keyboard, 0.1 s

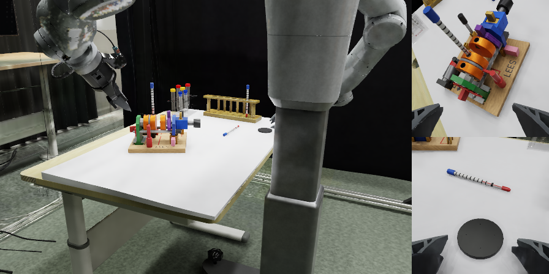R 249 365 1208, -87 50 3, 3 0 100, 65. L -232 222 953, 35 73 58, 47 40 -79, 65. Camera 389, 0 32 95, 100 0 0

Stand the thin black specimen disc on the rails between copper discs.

R> a1 f1
